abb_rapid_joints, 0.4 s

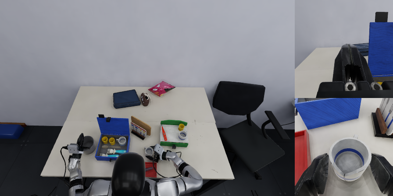R joints -30 -57 51 4 45 -13 32, 257 -75 31, 36 85 -37, 92 -39 0, 62. L joints 2 41 22 8 -50 -21 -27, 305 333 179, 96 -7 28, -8 -100 1, 0. Camera -116 -47 1008, 66 -2 -75, -1 -100 1
T_ROB_R: MoveAbsJ [-29.6,-57.5,51.1,4.2,45.5,-12.5,32.1], vmax, fine, tool0;
T_ROB_R: g_MoveTo 62.4;
T_ROB_L: MoveAbsJ [2.1,41.2,22.3,7.6,-49.9,-21.0,-27.1], vmax, fine, tool0;
T_ROB_L: g_MoveTo 0.0;

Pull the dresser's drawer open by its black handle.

T_ROB_R: MoveAbsJ [-27.6,-61.1,50.3,2.7,47.0,-14.3,33.2], vmax, fine, tool0;
T_ROB_R: g_MoveTo 62.7;
T_ROB_L: MoveAbsJ [5.2,44.2,21.0,3.6,-48.9,-19.4,-29.5], vmax, fine, tool0;
T_ROB_L: g_MoveTo 53.0;
